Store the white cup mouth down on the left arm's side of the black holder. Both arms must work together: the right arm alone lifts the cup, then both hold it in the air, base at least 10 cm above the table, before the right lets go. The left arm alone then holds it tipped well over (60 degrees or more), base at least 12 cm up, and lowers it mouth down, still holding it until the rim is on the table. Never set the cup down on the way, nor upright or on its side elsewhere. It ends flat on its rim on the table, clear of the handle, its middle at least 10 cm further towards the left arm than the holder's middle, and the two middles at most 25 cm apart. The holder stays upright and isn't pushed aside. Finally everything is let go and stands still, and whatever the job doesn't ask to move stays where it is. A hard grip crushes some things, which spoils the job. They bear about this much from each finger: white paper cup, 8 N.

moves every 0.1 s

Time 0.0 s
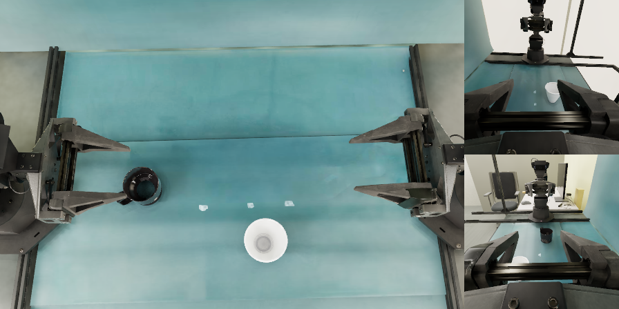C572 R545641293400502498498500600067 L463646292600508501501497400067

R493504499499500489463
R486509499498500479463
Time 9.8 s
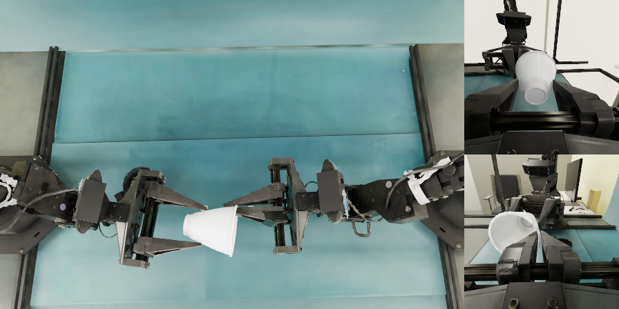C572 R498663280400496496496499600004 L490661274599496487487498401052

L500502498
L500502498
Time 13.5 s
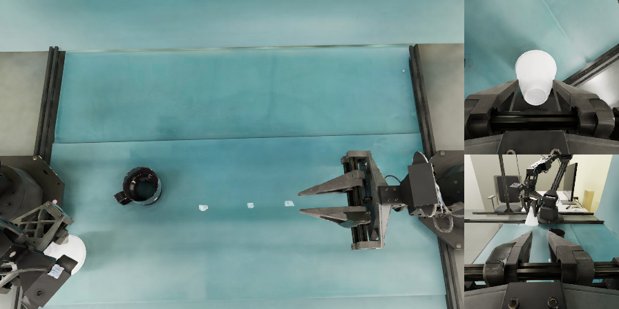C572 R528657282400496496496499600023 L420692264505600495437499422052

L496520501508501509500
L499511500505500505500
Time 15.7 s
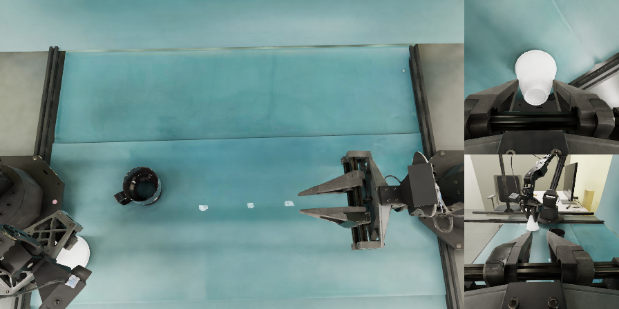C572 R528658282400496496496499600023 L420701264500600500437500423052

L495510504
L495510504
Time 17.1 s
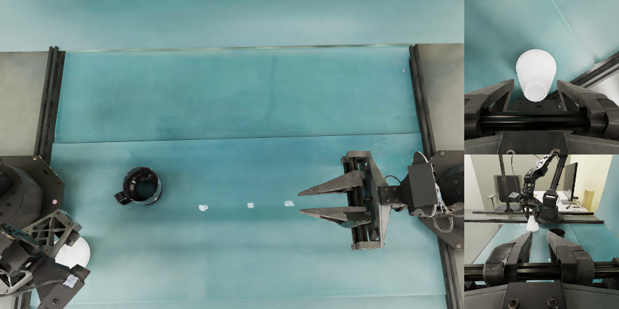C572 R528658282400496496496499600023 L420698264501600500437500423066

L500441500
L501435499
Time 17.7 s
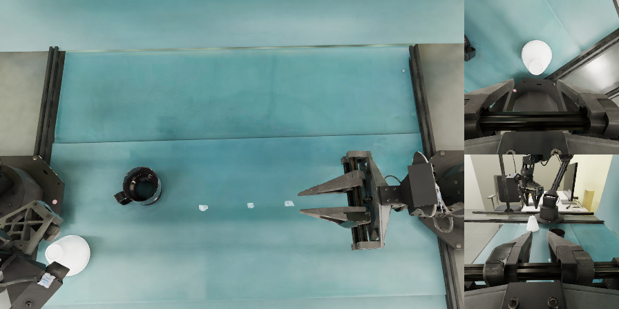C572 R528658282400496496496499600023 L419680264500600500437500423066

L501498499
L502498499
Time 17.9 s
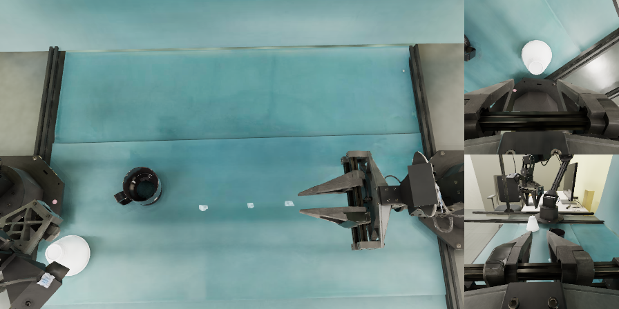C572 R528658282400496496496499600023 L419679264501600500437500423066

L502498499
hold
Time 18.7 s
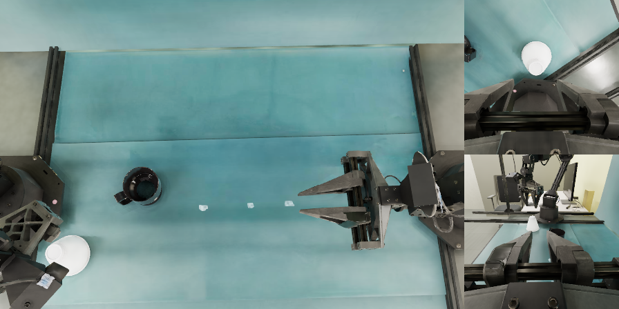C572 R528658282400496496496499600023 L420679264501600500436500423066

hold
hold
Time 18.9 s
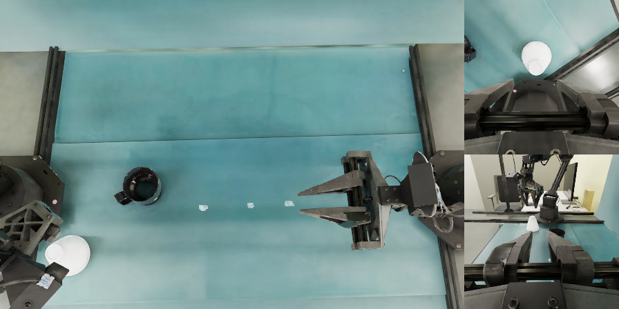C572 R528658282400496496496499600023 L420679264501600500436500423066

hold
hold
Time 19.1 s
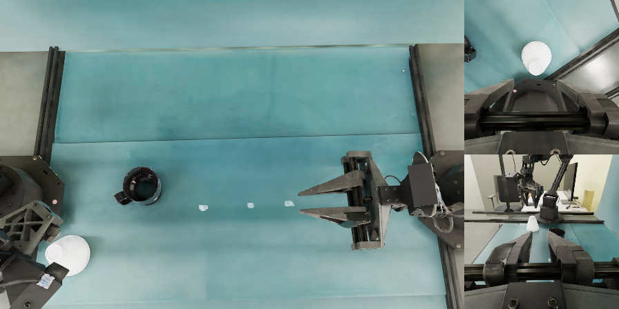C572 R528658282400496496496499600023 L420679264501600500436500423066

hold
hold
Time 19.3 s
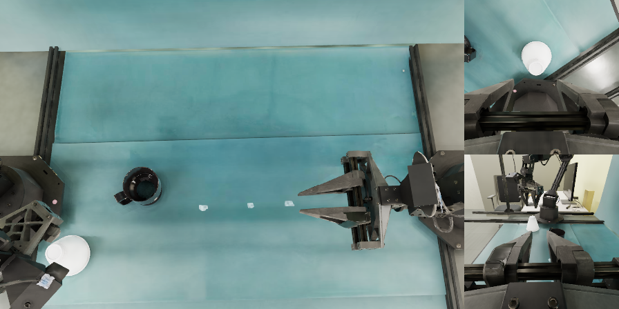C572 R528658282400496496496499600023 L420679264501600500436500423066

done
